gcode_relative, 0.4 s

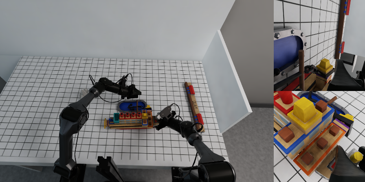R 294 -155 112, 54 54 -64, 70 -71 0, 25. L 421 -39 144, 8 -87 -48, 3 -48 88, 32. Camera -101 -35 988, 54 0 -84, 3 -100 2

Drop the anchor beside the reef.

T1 G91 G1 X0.0 Y0.0 Z0.0 A0.0 B0.0 C0.0 S23.0
T2 G91 G1 X-2.9 Y27.1 Z-27.7 A6.4 B0.4 C-0.4 S32.0
